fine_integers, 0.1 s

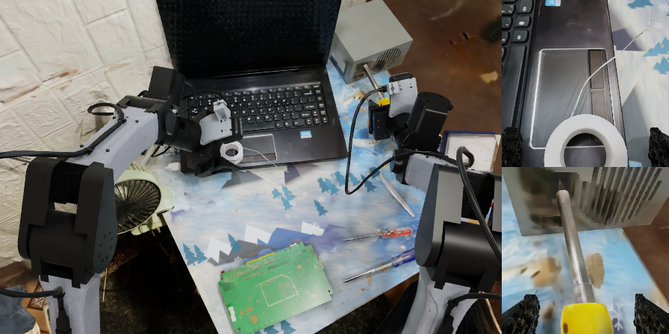R 591 -299 33, 88 10 -47, 18 -97 13, 62. L 458 30 47, 9 -75 -66, -99 -10 -2, 83. Camera 59 -18 815, 43 1 -90, 3 -100 0
59139,-29851,3256,26551,3502,16151,6174,45821,3040,4671,18126,-16523,8406,8293

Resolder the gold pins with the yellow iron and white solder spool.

59155,-29854,3287,26536,3504,16167,2150,45674,2835,4848,18060,-16413,8394,4226
